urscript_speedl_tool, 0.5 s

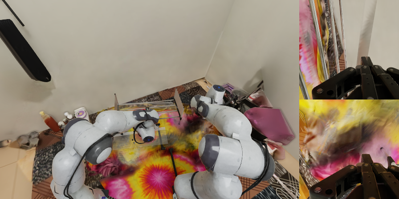R 399 896 609, 0 100 9, -100 0 -5, 1. L -16 930 709, -5 32 94, 2 -95 33, 2. Camera 1131, 1 75 66, 100 -1 0

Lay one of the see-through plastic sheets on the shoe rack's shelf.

speedl(in_tool([0.000, 0.000, 0.000, 0.00, 0.00, 0.00]), a=5) # right
rq_move(255) # right
speedl(in_tool([0.009, -0.029, 0.082, -0.01, -0.06, -0.13]), a=5) # left
rq_move(254) # left
